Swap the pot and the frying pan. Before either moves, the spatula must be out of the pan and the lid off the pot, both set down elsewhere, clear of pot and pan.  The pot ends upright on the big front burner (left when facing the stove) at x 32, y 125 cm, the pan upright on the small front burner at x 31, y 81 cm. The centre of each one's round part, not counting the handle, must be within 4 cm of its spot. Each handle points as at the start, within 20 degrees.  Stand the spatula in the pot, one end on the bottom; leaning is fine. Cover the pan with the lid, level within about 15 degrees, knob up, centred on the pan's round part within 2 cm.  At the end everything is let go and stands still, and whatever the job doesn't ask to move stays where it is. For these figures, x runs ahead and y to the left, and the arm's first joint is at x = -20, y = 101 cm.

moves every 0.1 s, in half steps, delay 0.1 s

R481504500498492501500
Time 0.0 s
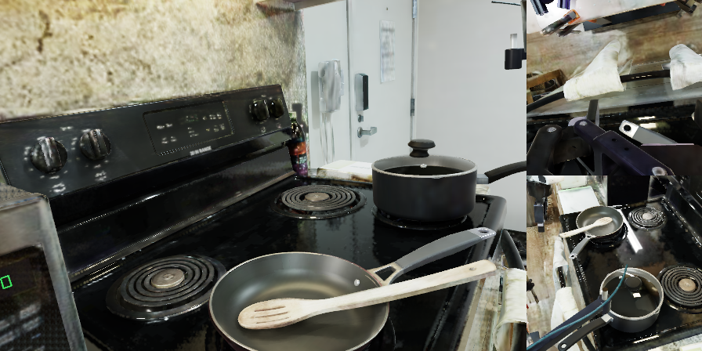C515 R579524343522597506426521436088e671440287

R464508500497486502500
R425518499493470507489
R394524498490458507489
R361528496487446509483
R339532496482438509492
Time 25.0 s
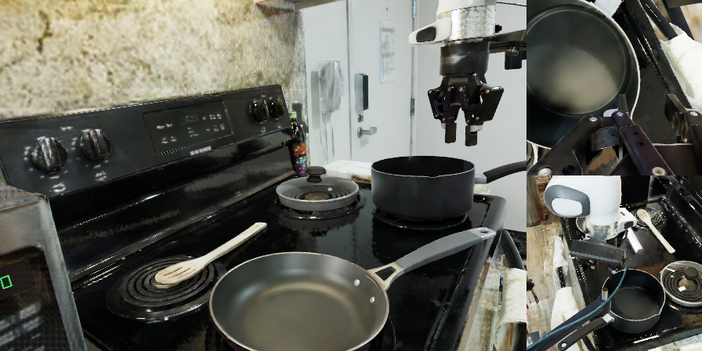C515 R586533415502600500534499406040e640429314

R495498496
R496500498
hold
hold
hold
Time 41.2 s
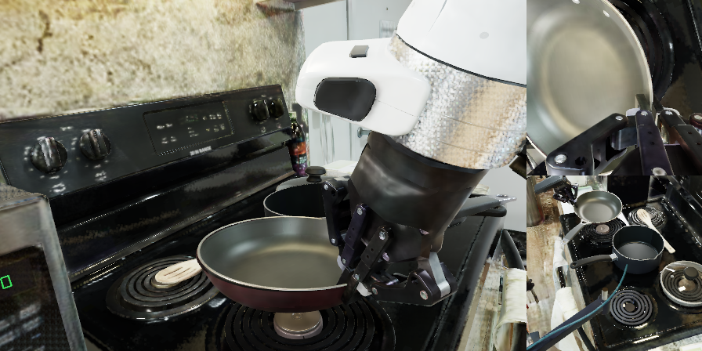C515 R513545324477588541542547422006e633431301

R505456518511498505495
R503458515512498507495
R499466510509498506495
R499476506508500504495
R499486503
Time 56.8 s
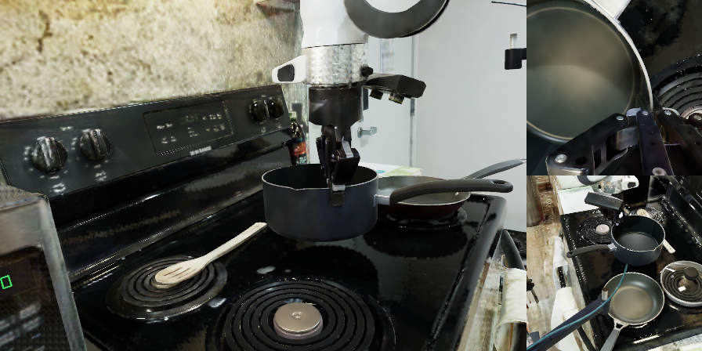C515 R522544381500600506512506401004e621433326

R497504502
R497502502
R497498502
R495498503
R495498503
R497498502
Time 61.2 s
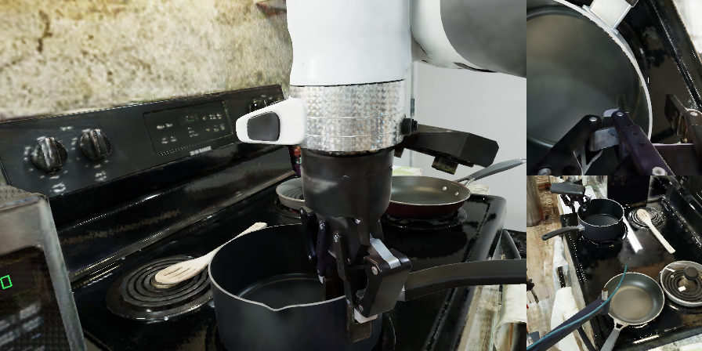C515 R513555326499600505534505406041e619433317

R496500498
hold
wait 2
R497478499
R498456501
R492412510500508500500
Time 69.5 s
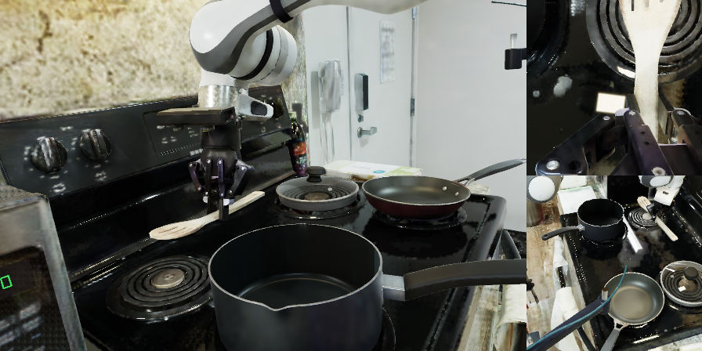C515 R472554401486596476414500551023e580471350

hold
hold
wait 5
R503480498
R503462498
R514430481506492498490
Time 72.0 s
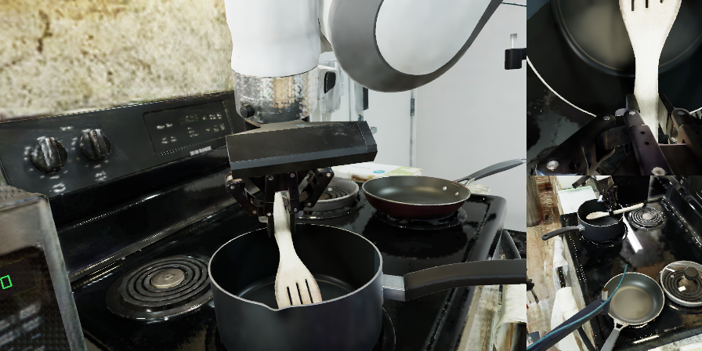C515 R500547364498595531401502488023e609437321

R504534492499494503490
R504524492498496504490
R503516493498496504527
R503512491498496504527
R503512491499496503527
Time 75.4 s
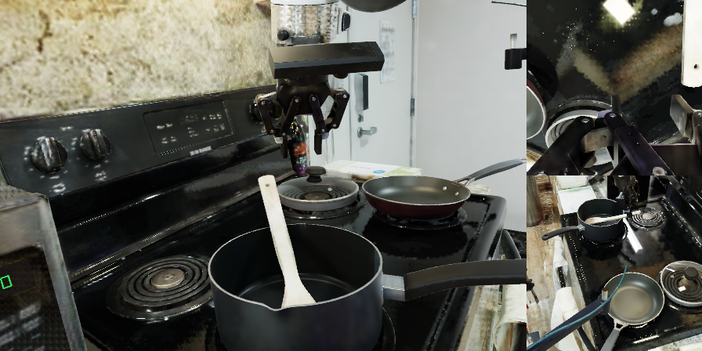C515 R512526397496596527401499488051e618434327

R513494669488494496509
R510514675489494495509
R509536676489496495514
R504550677489496495507
R503562675489496495513
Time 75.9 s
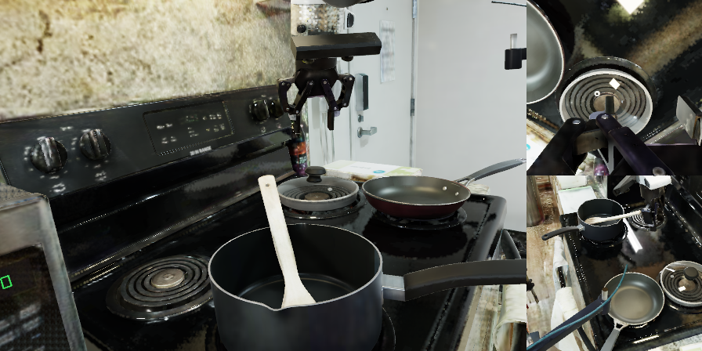C515 R521524428496598522401499488064e613438335

R501568676491494497507
R499568666492494496512
R497566655493494497506
R488552623493494497506
R481542594494492499500
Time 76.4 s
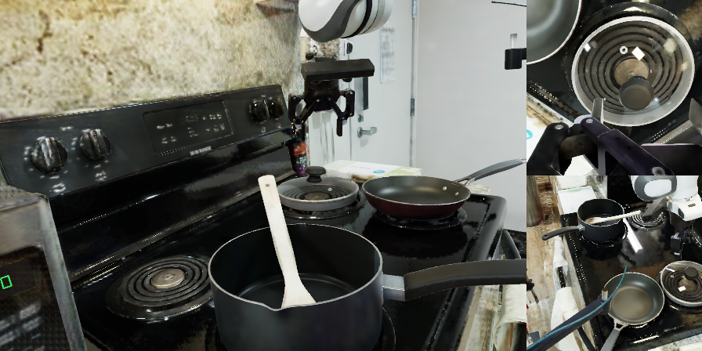C515 R528534457498598518401500489081e602448349

R471526558496492501500
R468516531496492501500
R467508515496494501500
R469506508497494502500
R473508506497494502500
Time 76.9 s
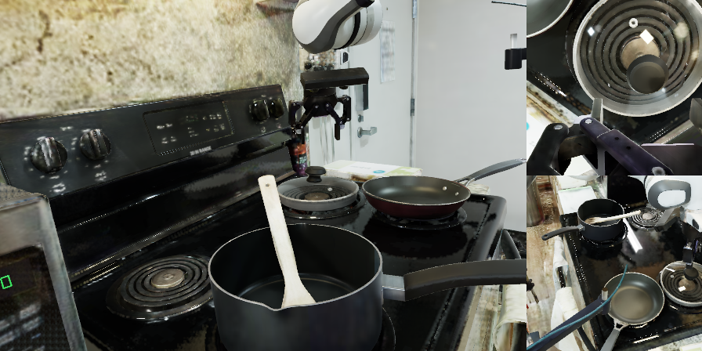C515 R528537465499599517401501489082e598455356

R477510505497494502500
R479510509
R485504510
R489498509
R496494505
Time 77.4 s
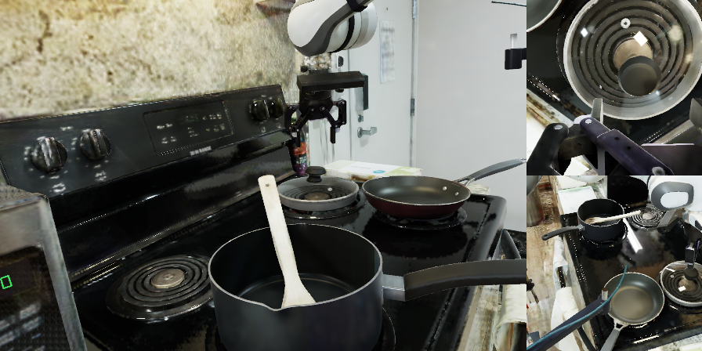C515 R526539466498599515401500486082e597458358

R498492501
R502494499
R502496496
R502500496
R504500495
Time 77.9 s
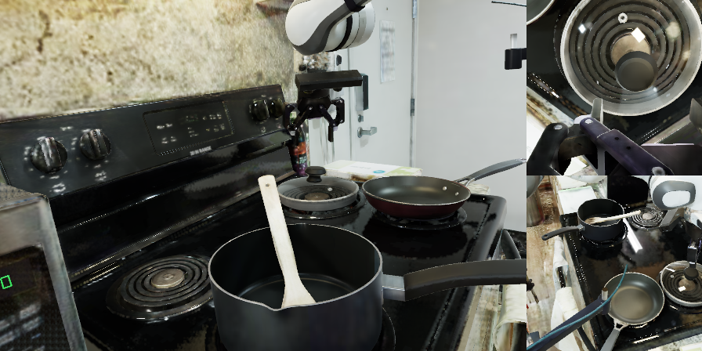C515 R525538467498599515401500486082e596459358

R504500495
R504500495
R504500495
R504500495
R504500495
R504500495
R502514496
R502530496
R501558497
R496580501
R492586503
R489584505
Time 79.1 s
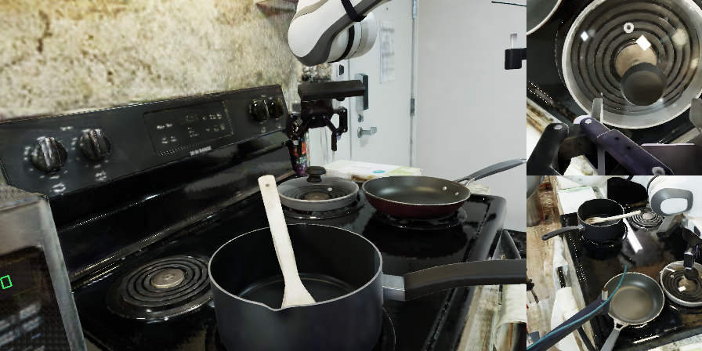C515 R526546465498599514401500486082e596459359

R488568508
R487552509
R488532510
R488520510
R489512509
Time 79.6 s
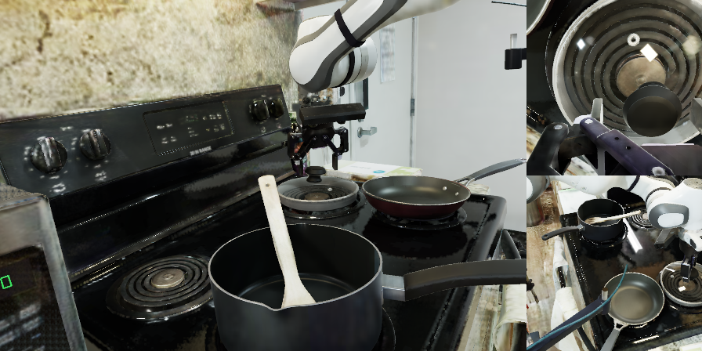C515 R526556465499599514401501486082e594462360

R488510508
R488510508504498502460
R488510508504498502460
R488508508504498502460
R489508509504498502460
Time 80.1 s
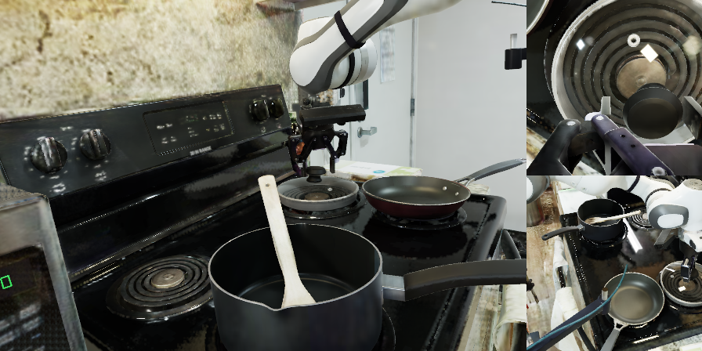C515 R526557465499599514401501486063e594462360

R489508509504500502460
R491508508503500501460
R491508508503500501460
R491508508503500501460
R493492507
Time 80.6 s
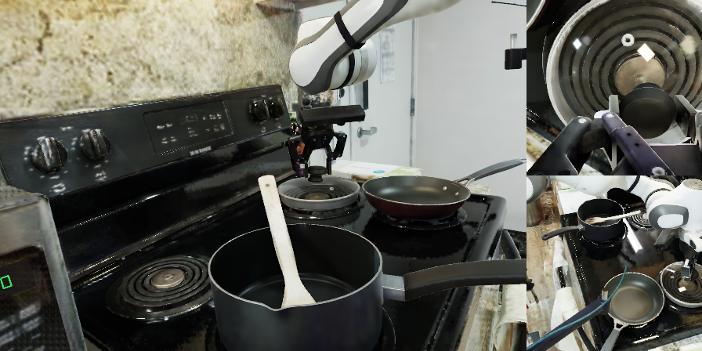C515 R526557465498599514401500486054e594462360

R493474504
R495448503
R497422502
R497412502
R502408499
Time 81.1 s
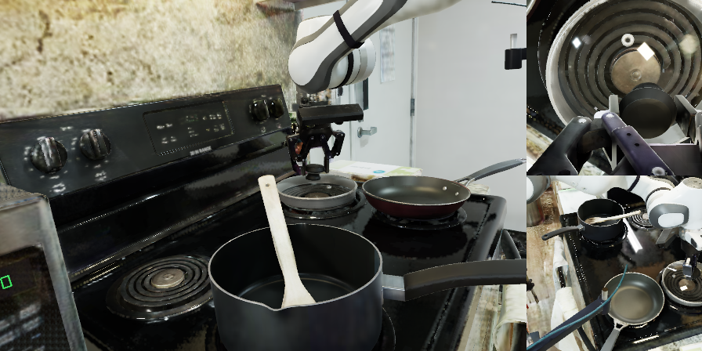C515 R524555466497599516401499486054e594462360

R509422496
R516436495
R517448493
R517454493
R517454493
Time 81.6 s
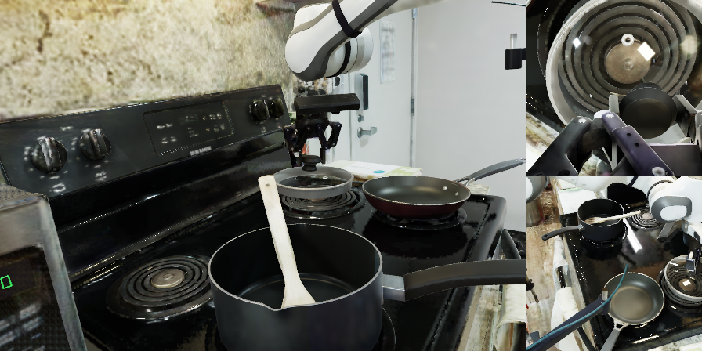C515 R523550467496599516401499485054e594461359

R517454493
R516458495
R513468494
R508484494
R505500497
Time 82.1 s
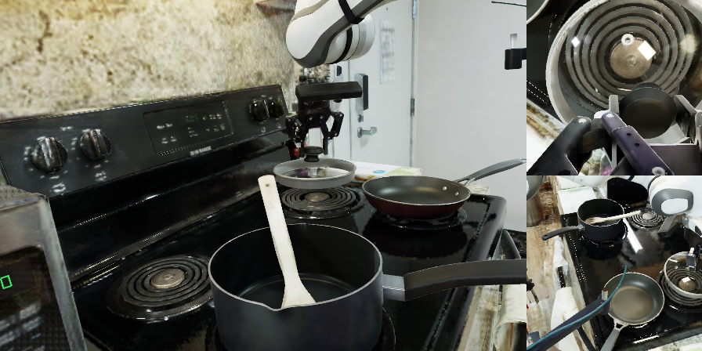C515 R525543466497599515401500486054e596460359

R502510499
R500512500
R498512501
R497510499
R497508502
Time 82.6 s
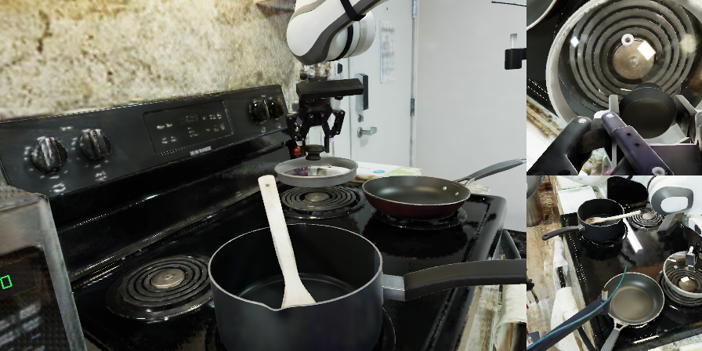C515 R525543466498599515401500486054e596459358

R497506502
R498502504
R498500504
R496498505
R498498504
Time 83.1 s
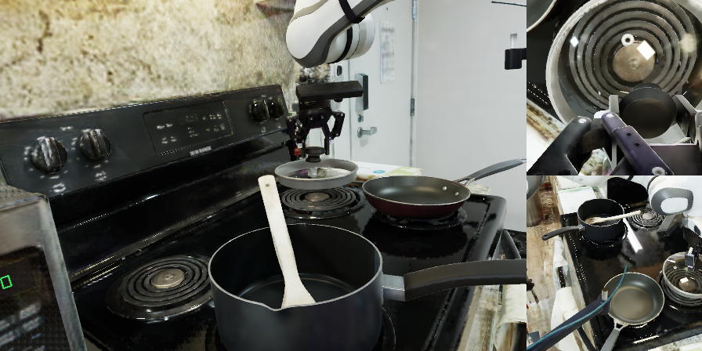C515 R525544466499599515401501486054e596459358

hold
hold
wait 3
R513494491
R527488482
R555474464
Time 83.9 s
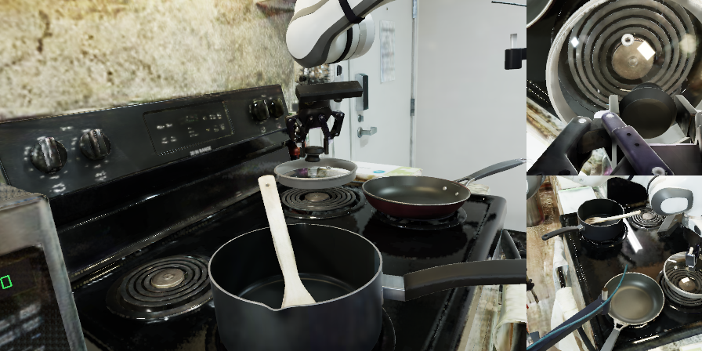C515 R525544466498599515401500486054e596458358

R582458443
R609444418
R628436399
R641442383
R645450375495500503490
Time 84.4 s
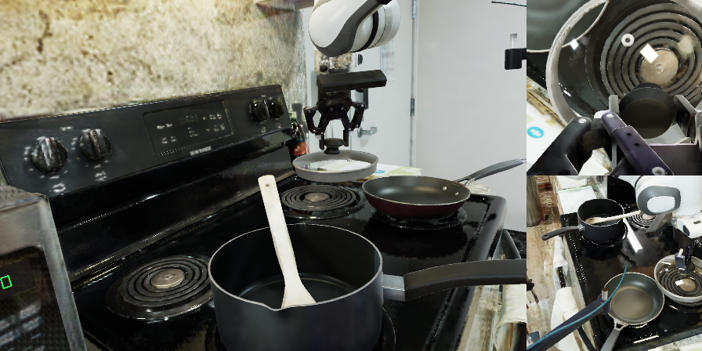C515 R539538461500599517401502488054e604448351

R647462370493500504490
R644470369493500504490
R629480379496498505490
R615484388497498507490
R586490409499498506490
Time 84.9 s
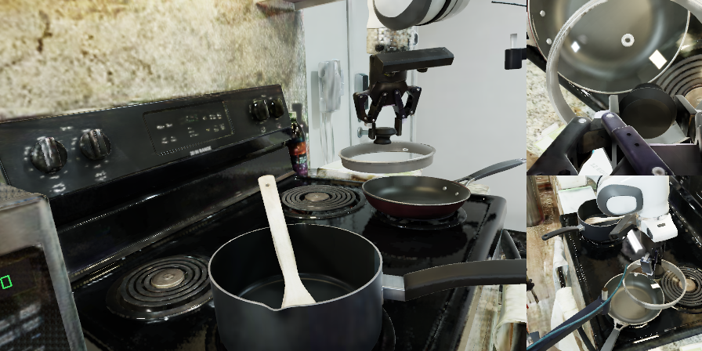C515 R564533445501599515401503488054e624434337

R564490427499500506490
R537492451
R520492468
R510492482
R507490488
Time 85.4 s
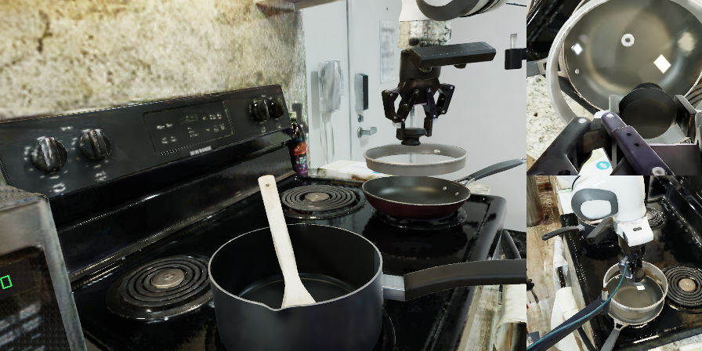C515 R573532435500599514401502488054e636431330

R504490492
R504488492
R504490492
R504492492
R504496495
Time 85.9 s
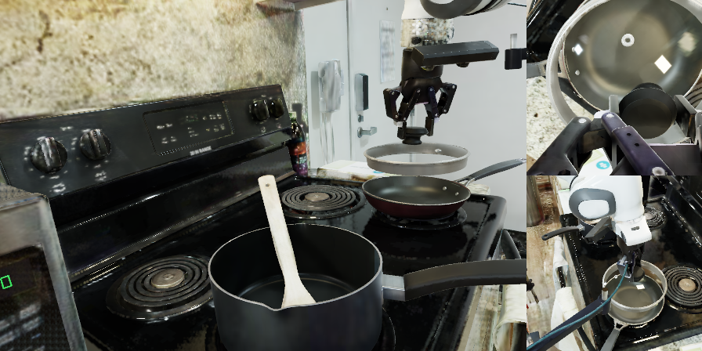C515 R573532434499599514401501488054e637430329

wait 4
R498500504
R498500504
R498500504
R498500504
R498500504
R498500504
R498518504
R496534505
R494564506498500501490
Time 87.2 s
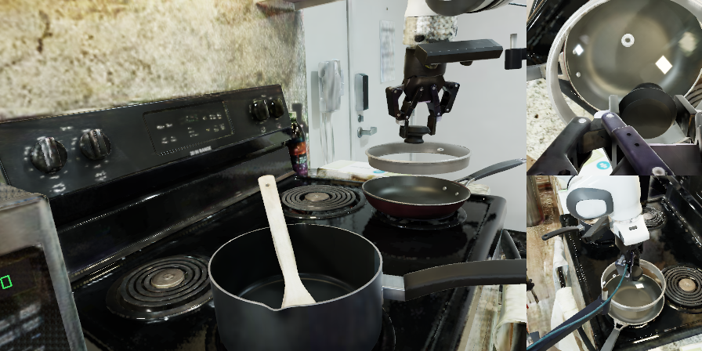C515 R574532434499599514401500488054e638430329

R493588504
R494590502
R496582501
R496562501
R497544499
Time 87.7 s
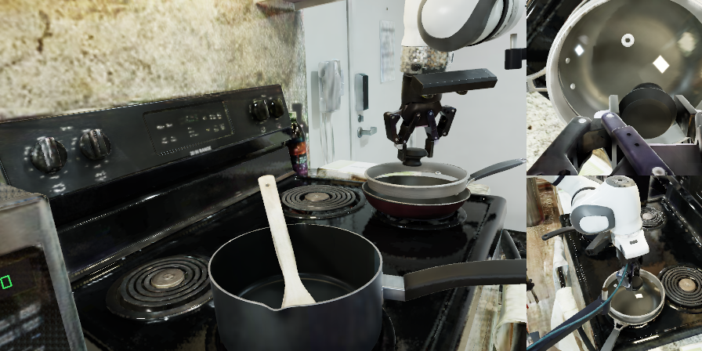C515 R573544434500599515401501489054e633431332

R497528499
R499516498
R499512498497496502528
R499510496497496502528
R499510496497496502528
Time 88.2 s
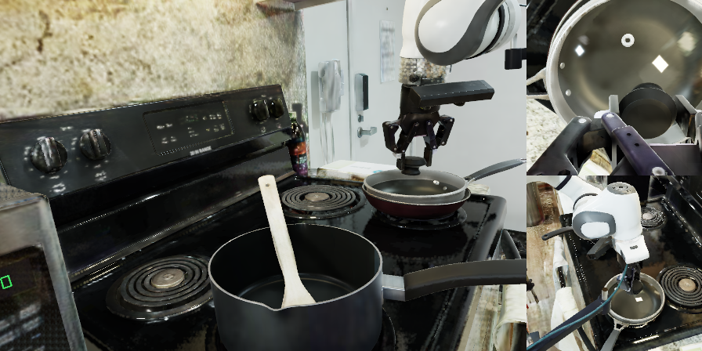C515 R573548435500599515401501489058e631432334

R501510494495498503520
R501512494495498503510
R504512495
R504512495
R502512496
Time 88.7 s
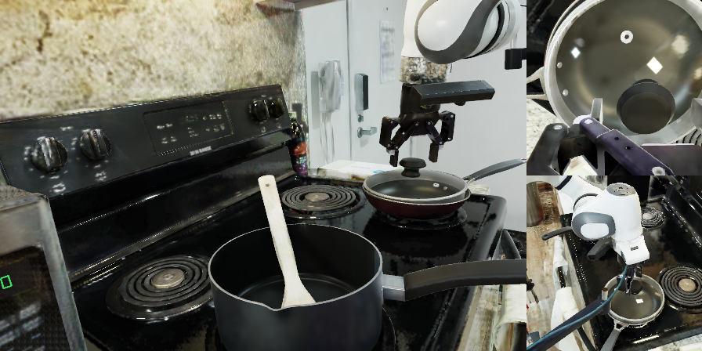C515 R573548435498599514401499488082e631432334

R502510496
R501506497
hold
hold
hold
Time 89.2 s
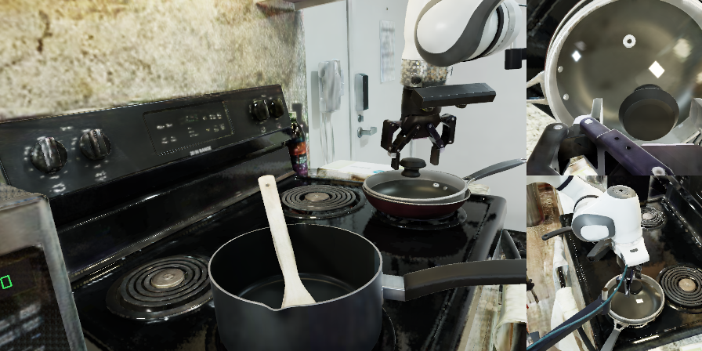C515 R573549434498599513401500488082e630432334

hold
R500476500
R500454500
R487408506
R476368511
R451354523
R429356535
R431392533
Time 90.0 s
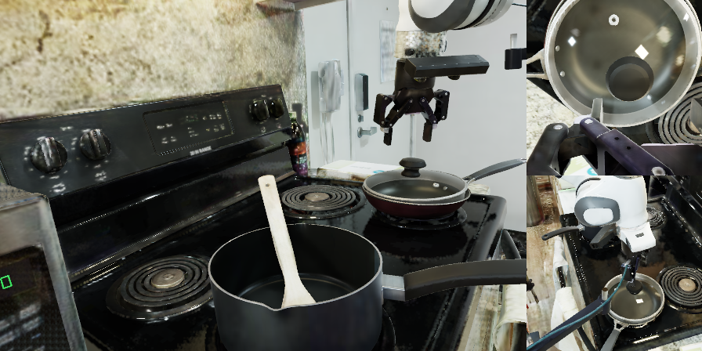C515 R569534437496599514401498487082e633431332

R436426530498502494500
R458464523498504494500
R475488517497506492500
R486498512497506495500
R492498506497506495500
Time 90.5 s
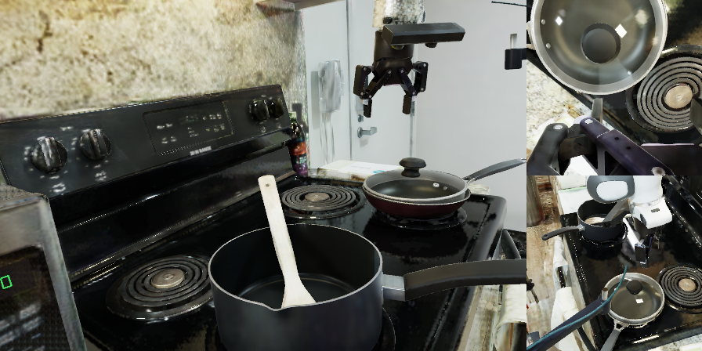C515 R561522441496599514401498485082e630432333

R493494504498506497500
R496492501498506497500
R496494501
R496496501
hold
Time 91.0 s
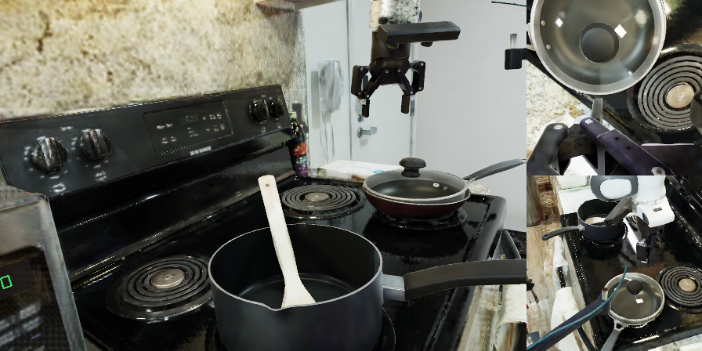C515 R560522441497599513401499488082e628433334

hold
hold
hold
hold
hold
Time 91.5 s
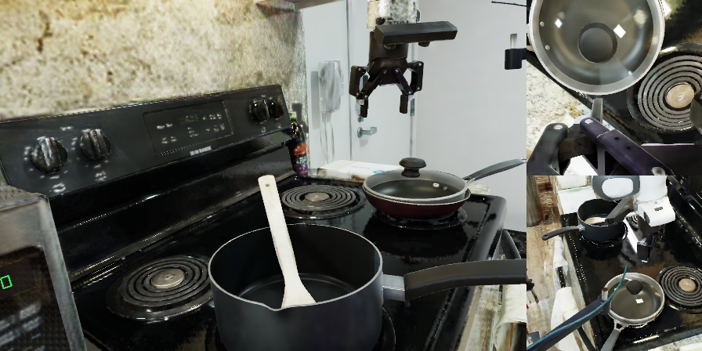C515 R559522442498599513401499488082e627433335

hold
hold
hold
hold
hold
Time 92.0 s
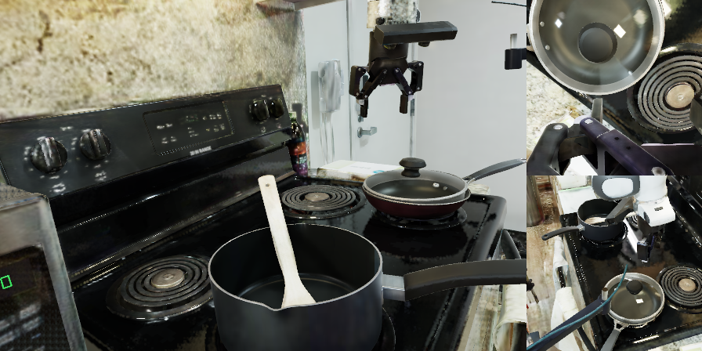C515 R559522442498599513401499488082e627433335

hold
hold
hold
hold
hold
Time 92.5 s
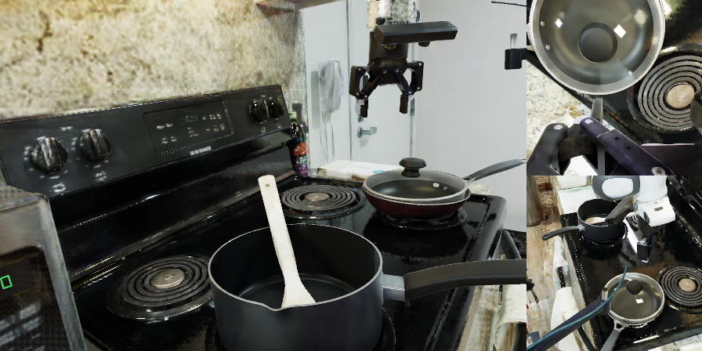C515 R559522442498599513401500488082e627433335

done
